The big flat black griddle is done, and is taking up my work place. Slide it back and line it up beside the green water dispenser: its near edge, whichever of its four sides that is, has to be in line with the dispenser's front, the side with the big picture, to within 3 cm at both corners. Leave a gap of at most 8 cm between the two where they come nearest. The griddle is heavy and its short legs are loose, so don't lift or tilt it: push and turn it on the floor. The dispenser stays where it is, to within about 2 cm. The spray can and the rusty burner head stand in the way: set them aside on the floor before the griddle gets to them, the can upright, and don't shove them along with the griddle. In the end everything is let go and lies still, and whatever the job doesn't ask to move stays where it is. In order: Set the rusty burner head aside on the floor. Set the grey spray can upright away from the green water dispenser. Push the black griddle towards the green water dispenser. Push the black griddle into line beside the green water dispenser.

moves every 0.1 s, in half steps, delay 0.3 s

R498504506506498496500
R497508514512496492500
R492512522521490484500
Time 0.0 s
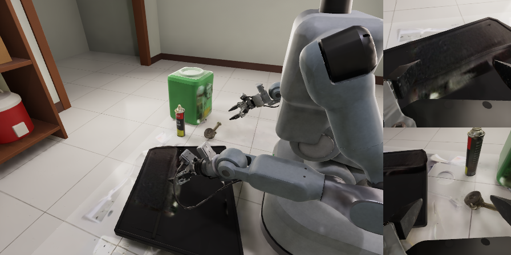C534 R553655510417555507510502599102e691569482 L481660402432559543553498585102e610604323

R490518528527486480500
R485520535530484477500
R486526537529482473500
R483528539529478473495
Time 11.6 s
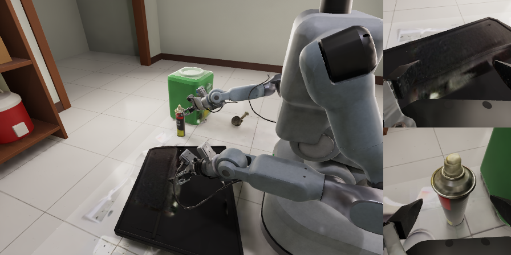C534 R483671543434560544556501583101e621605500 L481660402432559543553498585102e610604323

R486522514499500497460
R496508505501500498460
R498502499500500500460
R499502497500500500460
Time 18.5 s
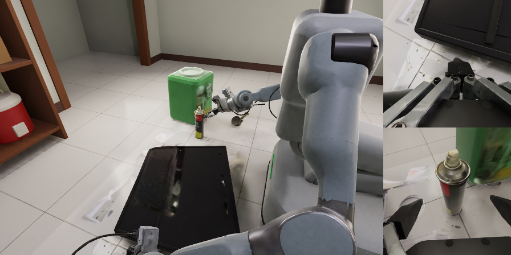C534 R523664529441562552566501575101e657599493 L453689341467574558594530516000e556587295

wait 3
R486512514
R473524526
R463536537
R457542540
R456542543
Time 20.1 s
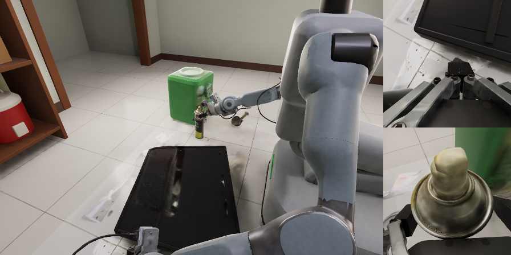C534 R509678544441561553567501574074e639605495 L453690341467574558594529516000e556587295

R500500500500500500460
R500500500500500500460
R507486503
R514472507
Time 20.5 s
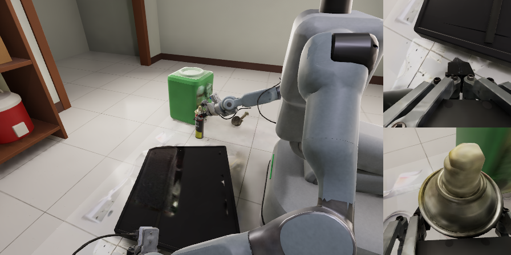C534 R508678544441561552567501574062e640605495 L453690341467574558594529516000e556587295

R515462512
R510458514
R505472508
R500484504
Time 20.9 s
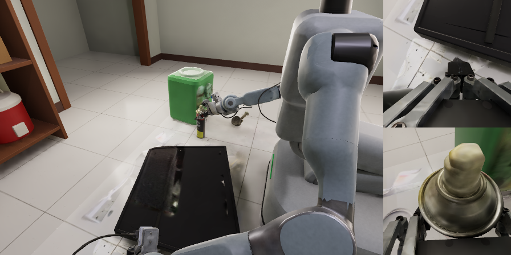C534 R511675544441562552567501575062e642604496 L453690341467574558594529516000e556587295

R499492504
R499492504
R499492504
R497492503
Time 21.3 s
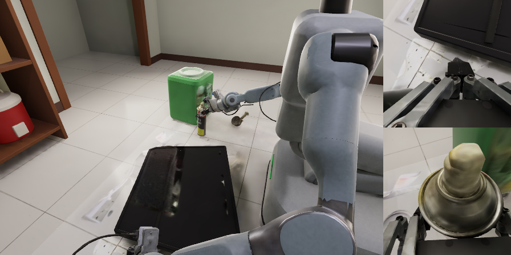C534 R512673545441562552567501575062e644603497 L453690341467574558594529516000e556587295

R497494503
R499496504
R499496504
hold
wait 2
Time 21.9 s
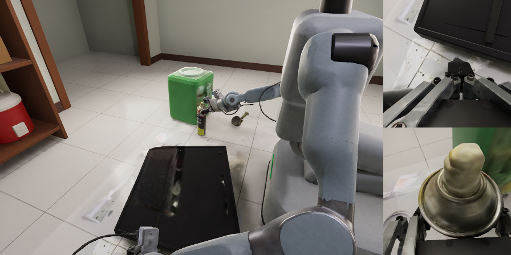C534 R512672545441562552567501574062e644603497 L453690341467574558594529516000e556587295

R522498510500504500490
R544498519500506500490
R567504527500510500490
R574506530500512500490
R576504537501512498490
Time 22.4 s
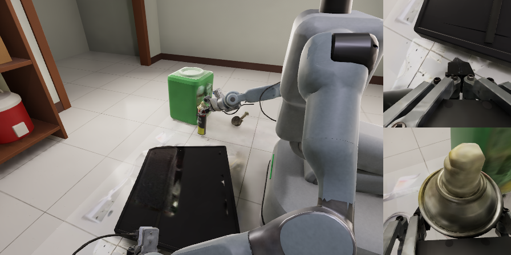C534 R515671548442561554568501573062e647601497 L453690341467574558594529516000e556587295

R574502542501512498490
R567502550500512500490
R561506555498512499490
R556506561499512497490
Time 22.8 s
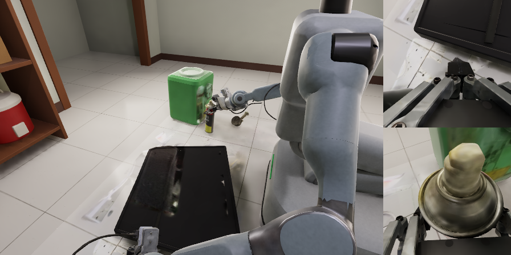C534 R530672555446561559574501567062e655598497 L453690341467574558594529516000e556587295

R554506567501512498490
R545516557500512500490e507500494
R540528547500510500490e499506491
R525538524
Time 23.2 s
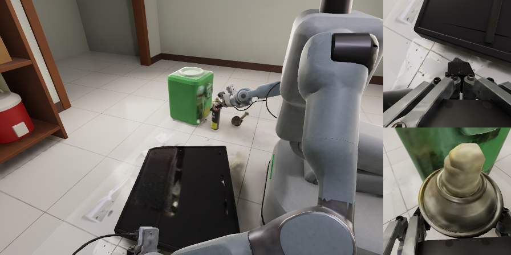C534 R540672567451561563580501560062e659595497 L453690341467574558594529516000e556587295

R514540509
R504526500499500497540
R503512497499500497540
R503506499498500499537
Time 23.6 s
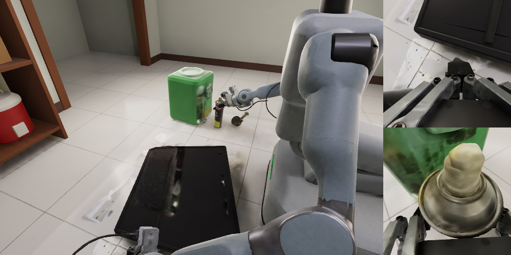C534 R545677574454560565582501557062e659595497 L453690341467574558594529516000e556587295

R505508498498500499519
R506510496498500499505
R506510496
R506508496
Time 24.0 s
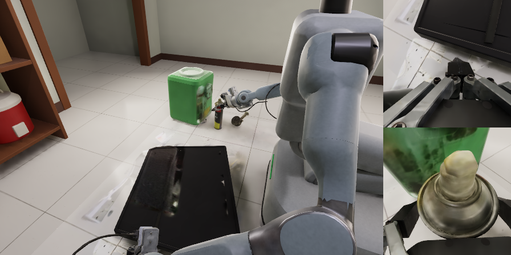C534 R545677574454560565582501557101e658596496 L453690341467574558594529516000e556587295

R504508495
R503506497
R501502498
hold
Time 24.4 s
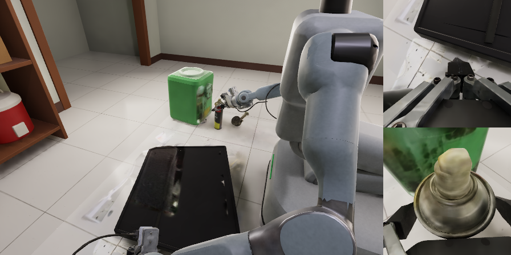C534 R545678574454561565582501557101e658596496 L453690341467574558594529516000e556587295

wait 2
R511484483 L500522504
R523468466 L502544507
R529456455 L506564513
R529448455 L504568512
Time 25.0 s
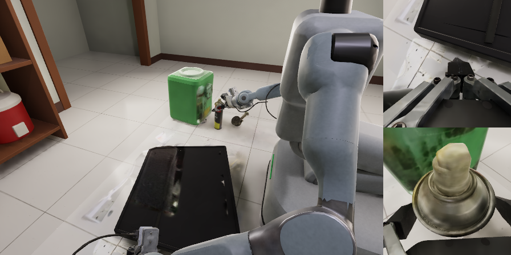C534 R546678572454561565582501557101e661595496 L453691341467574558594530516000e555588297

R519460466 L503550510
R520464465 L503542516
R529462455500498500500 L504544525
R524470460 L507538526
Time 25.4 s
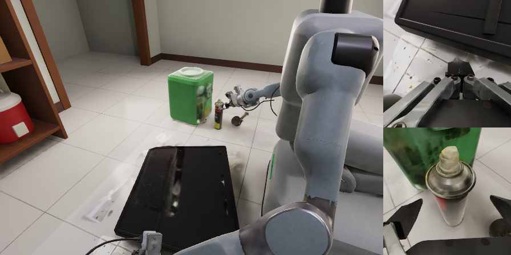C534 R552670563454561564582502557101e669590493 L455703344467574558594529516000e552593303

R520484456495494502500 L508518518
R527498446492490504500 L503504516
R529504445492490504500 L505502521
R527508444490488503500 L506500519
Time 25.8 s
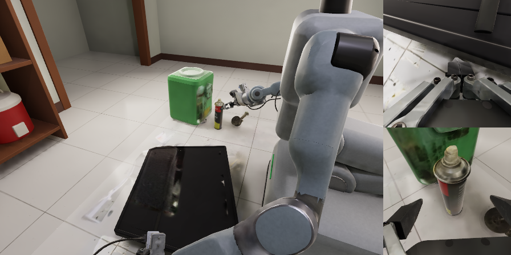C534 R557665555453562562581503558101e676585490 L455709348467574558594529517000e551597308

R526512441488486504500 L504498517
R528514442489486502500 L507498522
R530516443487484501485 L507496526
R529514440484482503485e529456498 L507494533
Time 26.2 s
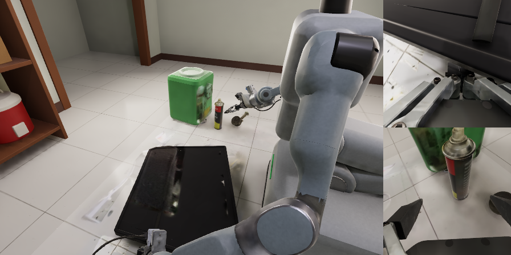C534 R563668542446566553575510565101e683577488 L456710350466575557594529517000e552597307

R526512452487484501488e522464498 L508494535504506501500
R526514452485484499482 L508492541504506501500
R527516446484480498485 L510490547504506501500
R524514458488484498489 L510490548506506500500
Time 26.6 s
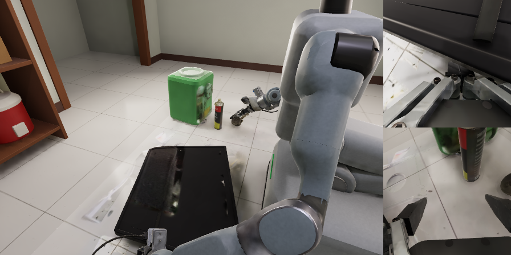C534 R568671529439570538567519572087e689568488 L456710350466576555594530518000e553597307

R526516459487486495482 L510488553508506501500
R527516446483482494485 L511488557508506501500
R525514456487484495489 L512488560508506501500
R525514456488484493482 L511488562508508501500
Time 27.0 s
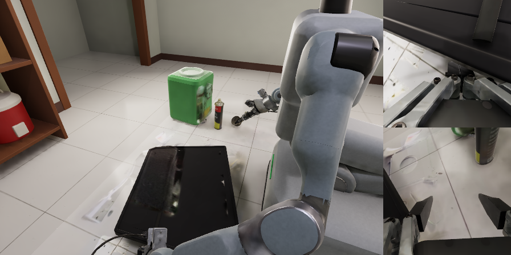C534 R573674519436574523558527577068e691562490 L456710350465577554594530518000e554597306

R529518445486482493484 L510488566508508501500
R524516451488484493489 L510488566508508501500
R530518449489484489481 L508488569508510501500
R530518443489482489483 L508490571508510501500
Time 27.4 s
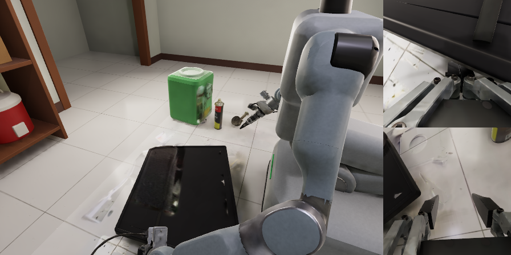C534 R578677507438578506549533581046e691557494 L456709350465577554594530518000e554597306

R525516443488484491488 L507490573508510501500
R500500500500500500500 L500500500500500500500
R500500500500500500500 L500500500500500500500
R503502493 L507500498
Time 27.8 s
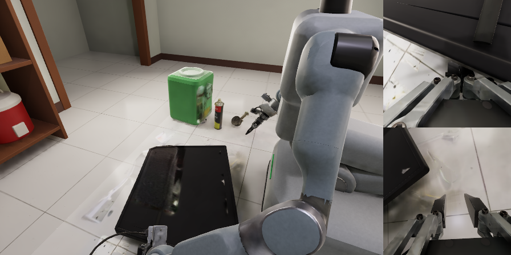C534 R584681496443582493543537583027e690554498 L456709351466577554594530517000e554596306

R503502491 L505500498
L505500498
L503500499
hold
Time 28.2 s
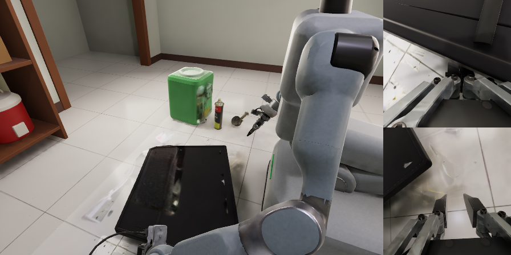C534 R584681496443582493543537583027e690554498 L456709351466577554594530517000e554596306

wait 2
R500504483499496497494 L499500502500508506500
R500508466498490495494 L499500504500516511500
R495510449496486494488 L499502504499520515500
R494510442496484492491 L497502503498522516500
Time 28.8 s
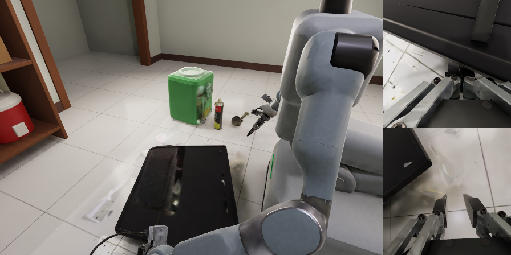C534 R584681495444583492542537583026e689554499 L456709351466576555594532515000e553596306

R494512436497482490489 L499502502497524518500
R492510435496482492493 L497502501499524519500
R492508448498486495489 L497504501499518515500
R494506459498490495493 L496504505500512511500
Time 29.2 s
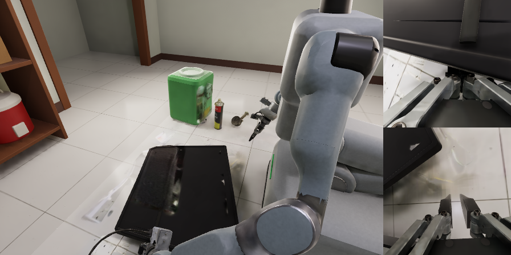C534 R585684483451586484535537586012e687556501 L456709353467572560590543498000e551596307

R495502479 L494500515500506506500
R494500493 L489498517
L486494525e487496501
L487494529e484494503
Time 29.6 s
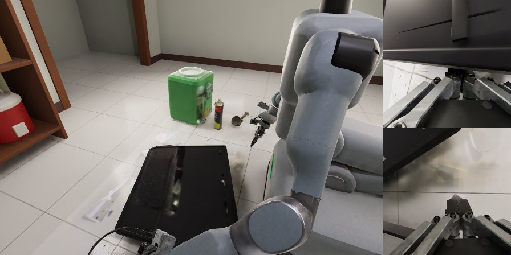C534 R584685475456587478530537588000e685560503 L456709353467570563586550489000e548596308

Re494496511 L486490533
Re493496512 L483486539
L481482544506502502500
L479480550507502503500
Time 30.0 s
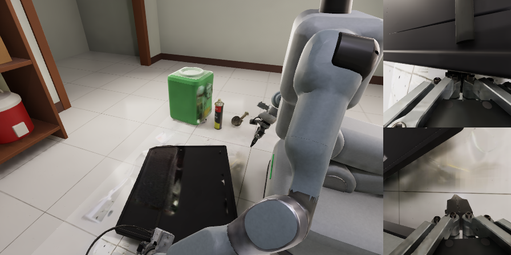C534 R584686474456587478530537588000e684560503 L455710354467572561586549489000e547595308

L477478556507502505500
L476476559509504505500
L480474565509506505500
L481476568509508503500
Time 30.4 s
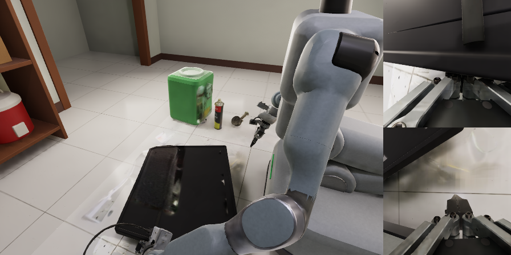C534 R584686475456587478530537588000e684560504 L453711355467573560587548489000e545595309

L485476569509510505500e481500512
L484476571511508506500
L489478570509508505500
Re494496511 L487478570508510507500
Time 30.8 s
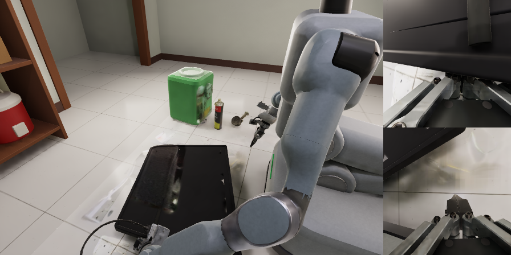C534 R584686475456587478530537588000e684559504 L451710358468573560587548487000e544596311

Re494496511 L486478578508512507500
L486476589510510508500
L487476591510512508500
L489476588508512507500
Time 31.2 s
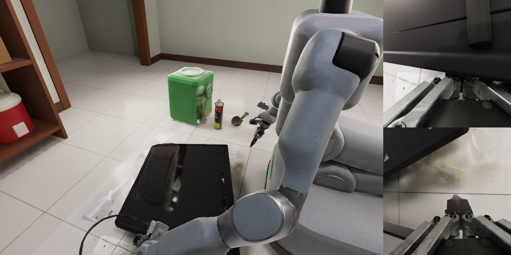C534 R584686475456587478530537588000e683559505 L450710361469574560585550483000e542596312

L488476589508512507500
L490476590510512508500
L490474595510512508500e480500518
L493474593510512508500e479498518
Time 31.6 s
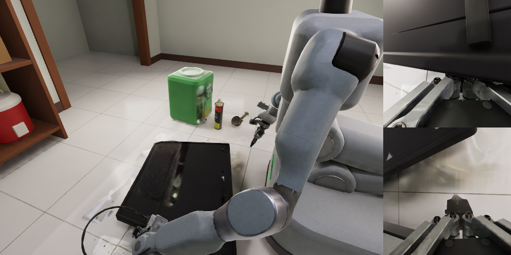C534 R584686475456587478530537588000e683559505 L448711368469574560583551479000e540596315

L493476587508514507500
L492476585508512507500
L492474591508512507500
L495474594510512508500
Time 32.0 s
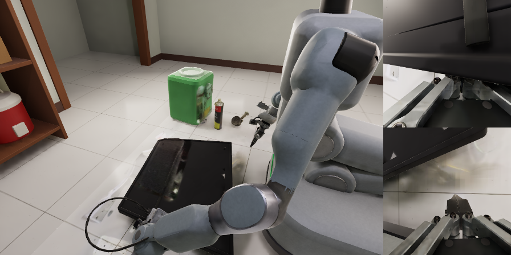C534 R584686475456587478530537588000e683559506 L447711375470574561580554474000e537596317

L496474597510512508500
L498474597511512506500
L499474596509514505500
L499474594508514507500
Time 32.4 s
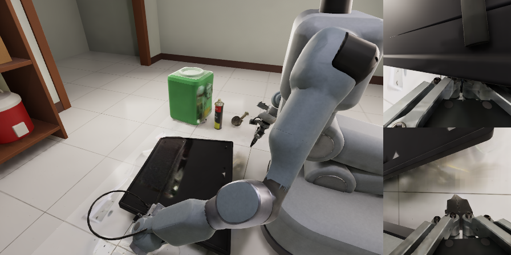C534 R584686475456587478530537588000e683559506 L446711382470573561577556470000e535597320

L498474591510512508500
L500474592511512506500
L501474594511512506500e483500523
L503474595511512506500e483500522
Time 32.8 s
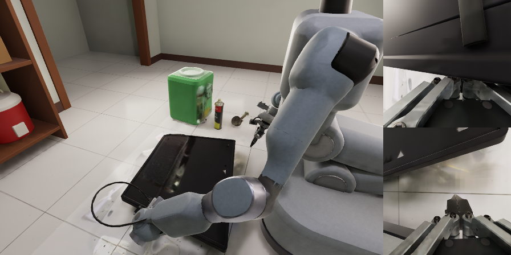C534 R584686475456587478530537588000e683559506 L445711388471574561574558466000e533597323

L506476592508512507500
L504476591508512507500
L507474596509512505500
L510474604511512506500
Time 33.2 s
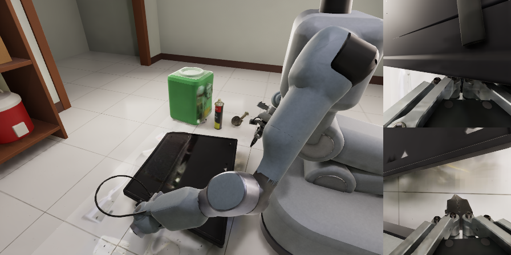C534 R584686475456587478530537588000e683559506 L444711395472573562571560462000e531597326

L513474603511514506500
L514476599509514505500
L515476597509512503500
L515476593509512503500
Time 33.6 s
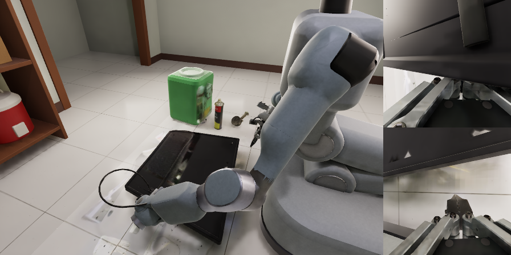C534 R584686475456587478530537588000e683559506 L444710402471573562567561458000e530598329

L500500500500500500500
L500500500500500500500
L505498508
L501498509
